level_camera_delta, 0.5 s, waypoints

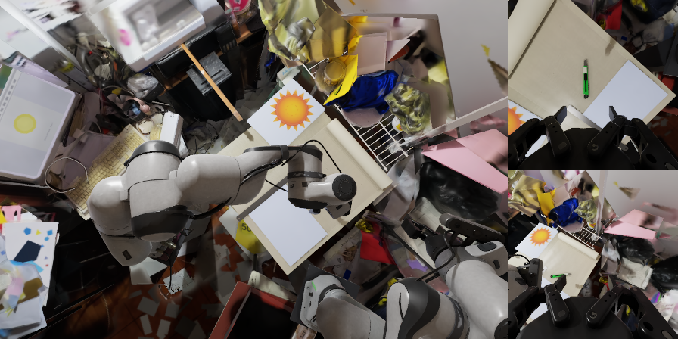R 481 737 -37, 19 87 45, 94 -2 -35, 88. L 232 997 57, 0 100 0, -21 0 -98, 88. Camera 1142, 0 99 16, 100 0 0

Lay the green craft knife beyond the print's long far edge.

done
